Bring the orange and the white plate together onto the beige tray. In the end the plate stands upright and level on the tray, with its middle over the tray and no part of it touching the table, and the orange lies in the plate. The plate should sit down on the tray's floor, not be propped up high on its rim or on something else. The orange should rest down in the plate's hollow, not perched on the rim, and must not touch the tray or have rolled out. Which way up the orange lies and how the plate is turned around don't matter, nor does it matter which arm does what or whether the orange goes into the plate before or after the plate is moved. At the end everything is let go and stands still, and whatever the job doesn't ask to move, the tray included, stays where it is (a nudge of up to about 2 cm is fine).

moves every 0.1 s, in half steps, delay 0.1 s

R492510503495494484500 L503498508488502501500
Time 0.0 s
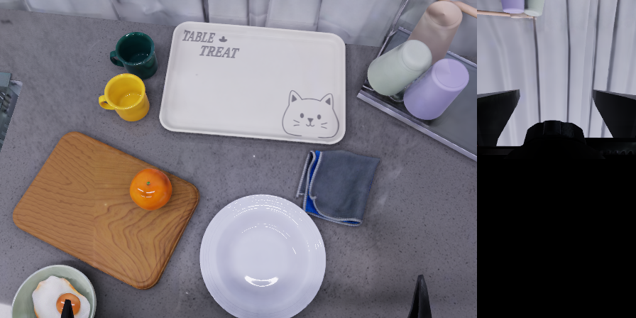C571 R565617254496505600400500496085 L443615248502510599400505502085

R485520507488488467500 L509498519478504501500
R475530512484478447493 L515496539466506502500
R467532514482470435493 L518502553458506505500
R465524516487462429492 L518514563460506505500
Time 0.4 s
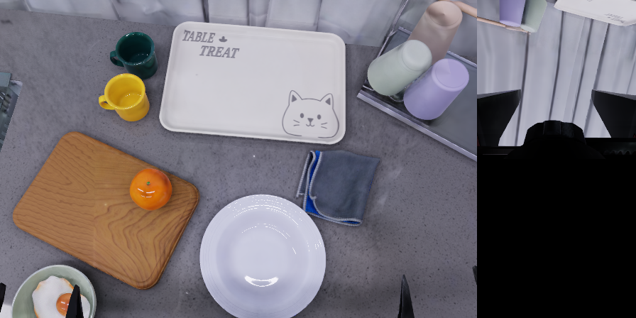C571 R562625256489519598404522485080 L446616253506529595400505504085

R465524516489458429495 L516526567462506505500
R463528514493452431493 L518536567464506506500
R463532514495450431494 L520536565468506506500
R461536513498444436492 L518546557472506506500
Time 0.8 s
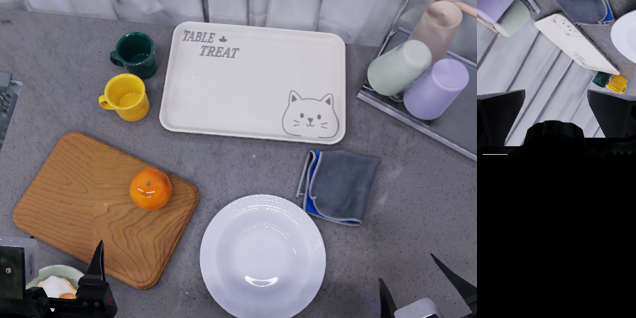C571 R556634257476539589429556457071 L450622266508555583400503508085

R461536513500442438495 L516552555474506504500
R461540511502438444493 L517556551474504504500
R461544509504434446494 L519558549476506504500
R460550503507430450492 L517562543476506504500
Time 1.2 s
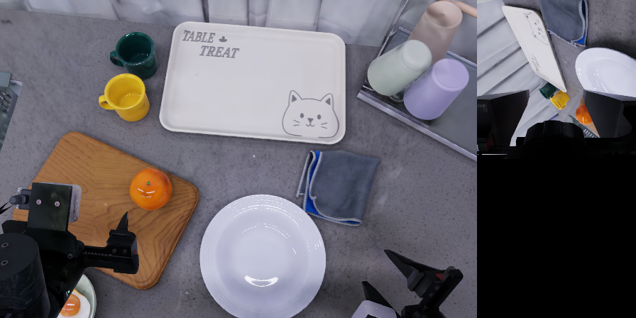C571 R549645258463555575474572435061 L453633276509570571401502511085

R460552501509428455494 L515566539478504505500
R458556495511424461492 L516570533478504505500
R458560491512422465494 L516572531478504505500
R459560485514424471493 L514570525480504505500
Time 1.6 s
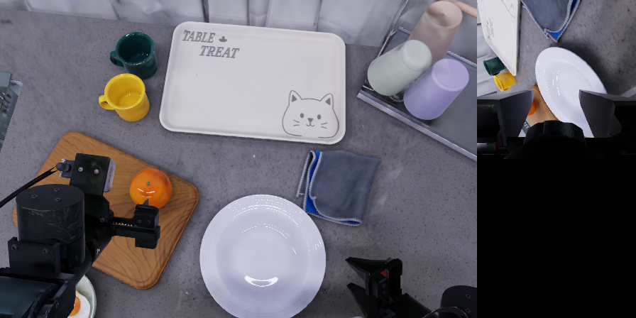C571 R543658257451567556525573436051 L457646284510580559401502514085

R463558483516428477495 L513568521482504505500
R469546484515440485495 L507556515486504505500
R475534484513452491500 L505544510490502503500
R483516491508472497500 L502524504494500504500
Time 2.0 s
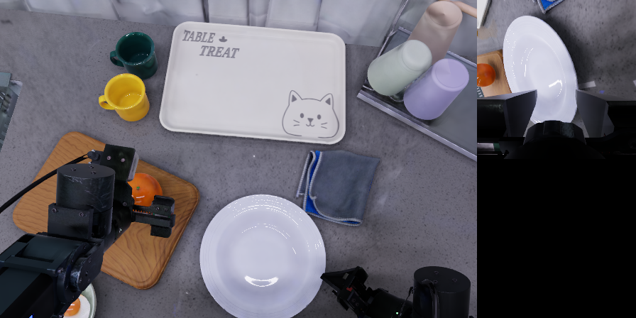C571 R538669253441571539558570458044 L459658287509586550401501517085

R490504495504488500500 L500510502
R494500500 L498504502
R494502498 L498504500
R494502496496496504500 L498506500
